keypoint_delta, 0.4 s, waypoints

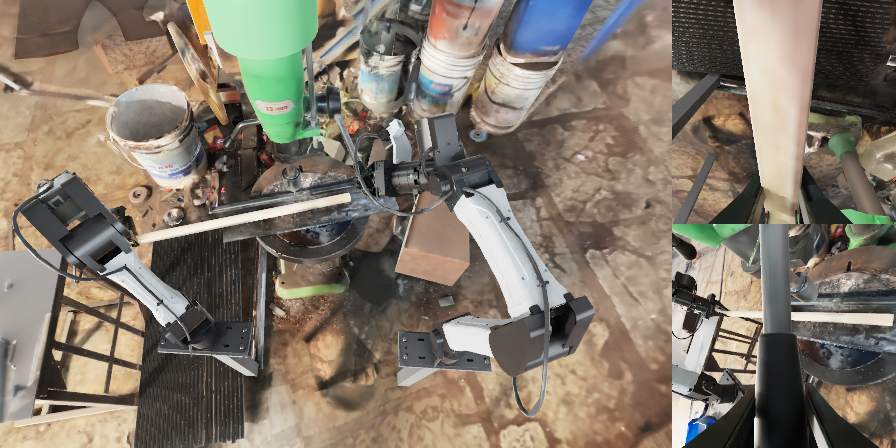R 56 612 436, -73 59 33, 68 60 42, 27. L -533 875 433, 16 99 4, -24 0 97, 19. Camera 901, 0 88 48, 100 0 0

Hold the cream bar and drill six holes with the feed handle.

R500499499518515512480482490 L524507506512500477502499512
